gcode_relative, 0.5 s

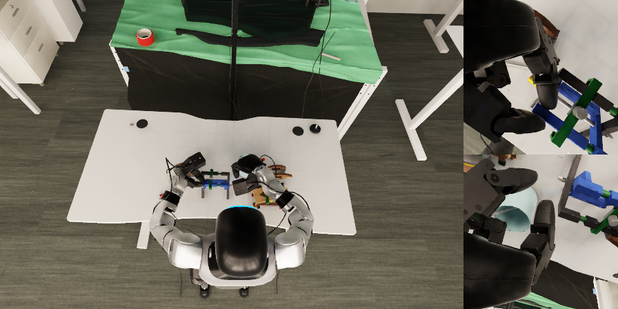R 317 -27 145, -11 15 -98, 70 71 3, 22, tips 3 68 130, 2 99 126, -44 44 62. L 310 129 112, -39 -63 -66, -86 0 51, 13, tips 18 -72 127, 17 -87 130, -33 -36 59. Camera -133 37 1129, 50 -3 -87, -1 -100 2

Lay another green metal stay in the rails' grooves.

T1 G91 G1 X-11.9 Y-62.2 Z-11.6 A-5.2 B-3.5 C1.3 S28.3
T2 G91 G1 X0.1 Y0.3 Z0.1 A0.0 B0.0 C0.0 S0.0
